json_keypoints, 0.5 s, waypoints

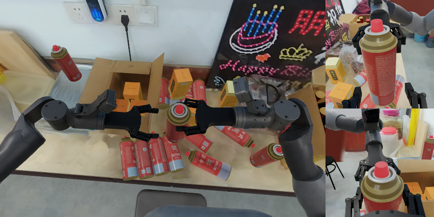R 343 28 392, -2 100 -9, 100 2 -1, 63. L 336 97 353, 8 -97 -21, -100 -9 0, 71. Camera 129 60 837, 47 3 -88, 7 -100 0
{"right": {"points": [346.2, -91.9, 403.0, 301.8, 26.6, 392.5, 385.2, 28.5, 392.1]}, "left": {"points": [326.2, 213.9, 378.2, 290.9, 93.1, 352.9, 381.7, 101.0, 353.1]}}

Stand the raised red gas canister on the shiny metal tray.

{"right": {"points": [346.2, -91.6, 403.4, 321.9, 27.4, 392.9, 364.7, 28.4, 392.8]}, "left": {"points": [332.7, 157.4, 367.4, 297.0, 36.4, 342.0, 389.0, 44.5, 342.2]}}
